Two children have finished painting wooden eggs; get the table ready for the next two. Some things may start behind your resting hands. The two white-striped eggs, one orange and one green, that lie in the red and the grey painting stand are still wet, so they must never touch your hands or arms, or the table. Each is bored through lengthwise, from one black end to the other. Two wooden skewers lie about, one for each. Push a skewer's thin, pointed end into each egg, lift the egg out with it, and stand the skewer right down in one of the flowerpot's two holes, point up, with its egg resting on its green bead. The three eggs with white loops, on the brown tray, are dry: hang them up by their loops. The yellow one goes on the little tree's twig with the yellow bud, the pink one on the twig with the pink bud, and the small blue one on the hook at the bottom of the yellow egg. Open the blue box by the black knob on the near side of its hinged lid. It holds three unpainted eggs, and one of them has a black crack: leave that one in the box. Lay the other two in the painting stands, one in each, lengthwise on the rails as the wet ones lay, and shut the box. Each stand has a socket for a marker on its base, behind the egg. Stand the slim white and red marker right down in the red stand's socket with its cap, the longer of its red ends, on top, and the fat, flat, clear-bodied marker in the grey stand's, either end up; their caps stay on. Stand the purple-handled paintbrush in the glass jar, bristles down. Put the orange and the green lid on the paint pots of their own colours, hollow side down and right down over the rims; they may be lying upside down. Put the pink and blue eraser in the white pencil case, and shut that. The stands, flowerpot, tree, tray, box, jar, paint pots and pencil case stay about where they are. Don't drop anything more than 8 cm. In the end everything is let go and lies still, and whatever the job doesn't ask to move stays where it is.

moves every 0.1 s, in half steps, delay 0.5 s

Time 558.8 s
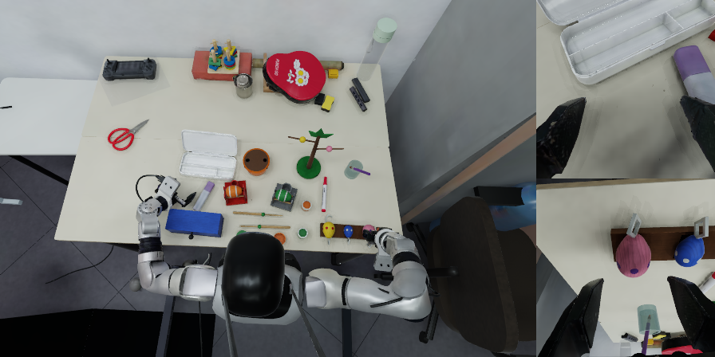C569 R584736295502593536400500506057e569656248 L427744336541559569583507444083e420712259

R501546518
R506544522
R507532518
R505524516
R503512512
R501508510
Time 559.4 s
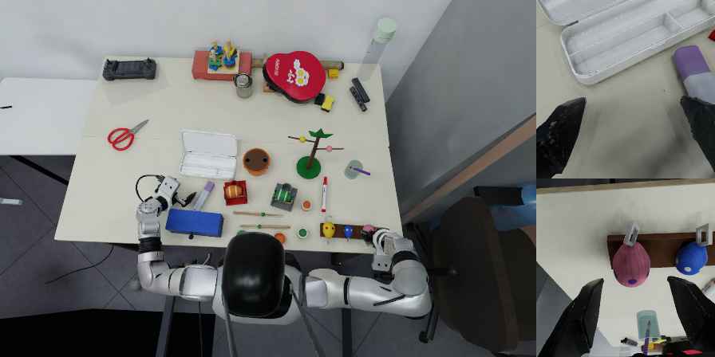C569 R584741296501594535400499506057e571658249 L427744336541559569583507444083e420712259

R500502506502500500460
R498500504502500500460
R498500504502500500460
R498500502500500500462
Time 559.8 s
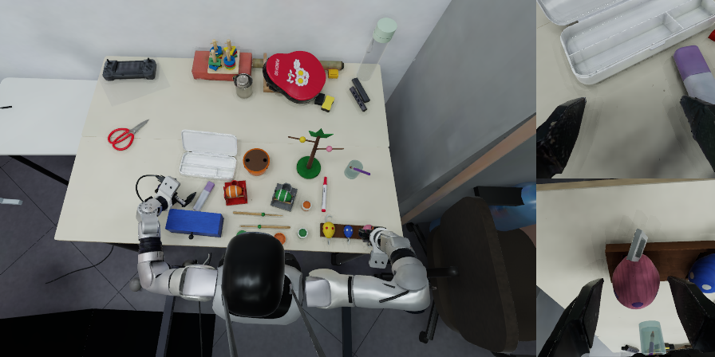C569 R584747298501594535400499507057e574664251 L427744336541559569583507444083e420712259

R498500502500500500462
R498500502500500500462
R498484502
R498470502
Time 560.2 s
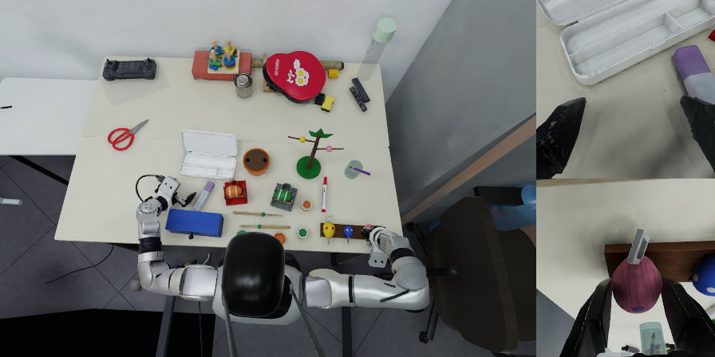C569 R585748298502593536400499507040e575665252 L427744336541559569583507444083e420712259

R496458500
R494456502
R492470501
R492486503
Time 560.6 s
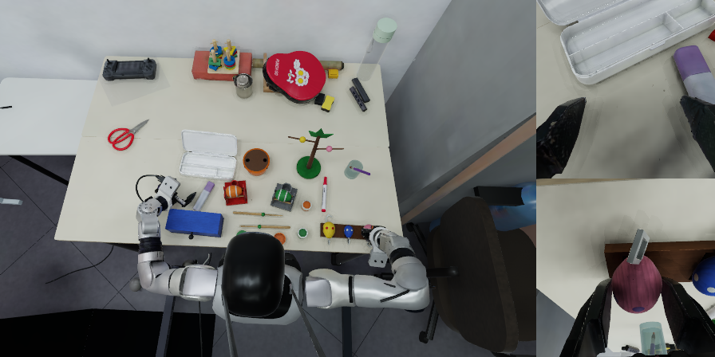C569 R585748299502593536400500507040e574665252 L427744336541559569583507444083e420712259

R492496501
R496496502
R496496502
R498498502
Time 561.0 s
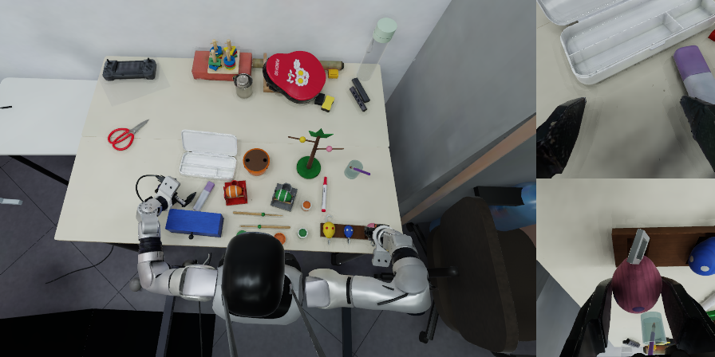C569 R586741299504593536400501507040e573661251 L427744336541559569583507444083e420712259

hold
hold
hold
hold
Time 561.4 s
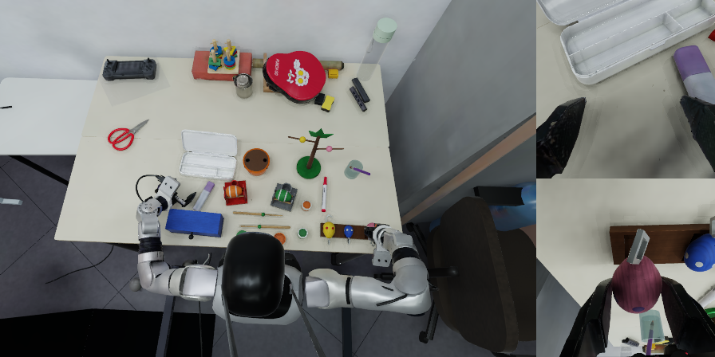C569 R585741298503593535400501507040e572660250 L427744336541559569583507444083e420712259

hold
R495494512501512510490
R488490525499526518490
R483488535498536526490
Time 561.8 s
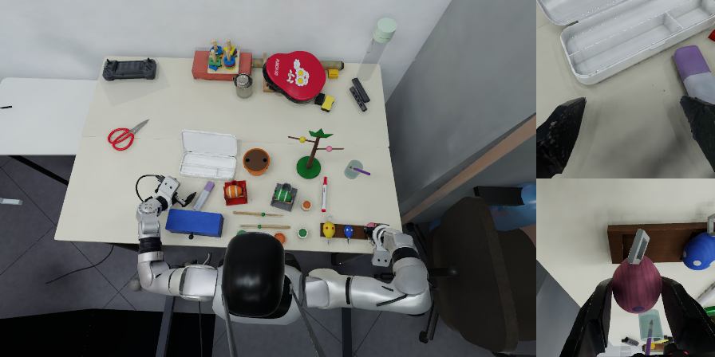C569 R585740299502593536400500506040e572661250 L427744336541559569583507444083e420712259

R483488535498538528490
R483486535498538530490
R485482535500536528490
R481484535498536530490
R481482537500536530490
R479482538500536532490
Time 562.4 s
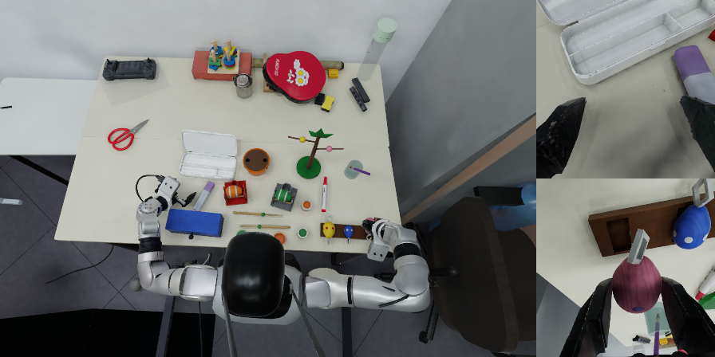C569 R583739303497593535403489521040e574663251 L427744336541559569583507444083e420712259

R481482537500536532490
R481482539500534532490
R481480541500534534490
R481480539500534534490
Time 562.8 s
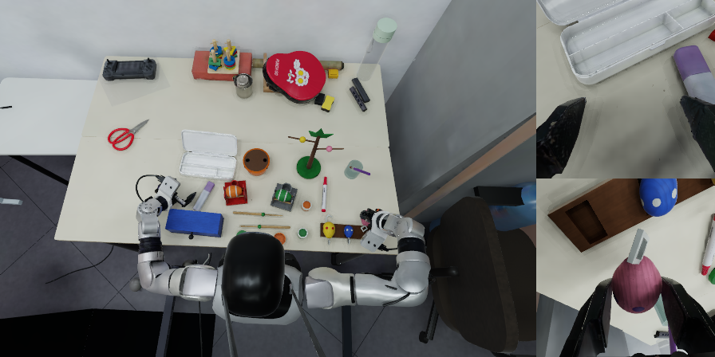C569 R580737309489593536415473544040e576669254 L427744336541559569583507444083e420712259

R481480539500534534490
R481482537500534534490
R481480541503534536490
R483480541501534536490
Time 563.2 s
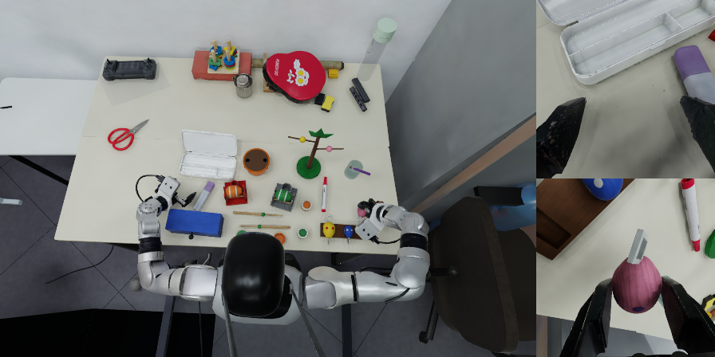C569 R577735314482591538429461559040e577673257 L427744336541559569583507444083e420712259

R481480541501532536490
R483480541501532536490
R483480539501532536490
R481480539501532538490
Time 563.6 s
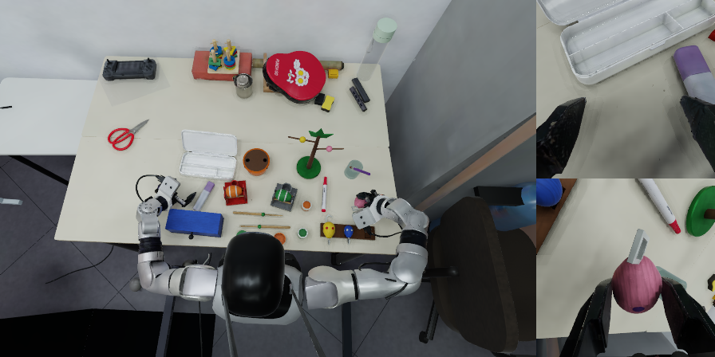C569 R574733320473587542451450572040e577677260 L427744336541559569583507444083e420712259

R483478541501532538490
R483478541501532538490
R483478539501530538490
R485476539501530538490
